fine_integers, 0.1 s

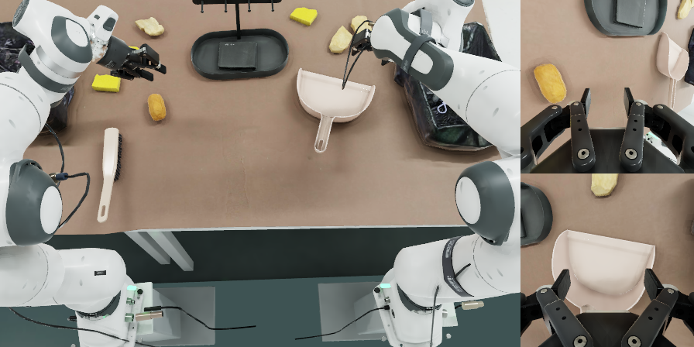R 569 -294 164, 23 29 -93, -13 -94 -33, 87. L 523 259 171, 10 -61 -79, 2 -79 61, 47. Camera -143 7 1163, 36 -1 -93, -2 -100 1
56869,-29442,16412,-27971,2362,-3025,8721,52300,25937,17104,24777,688,1142,4676

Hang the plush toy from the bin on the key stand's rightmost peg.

54986,-34022,16764,-28612,2862,-2961,8760,52289,25941,17109,24778,679,1137,4643
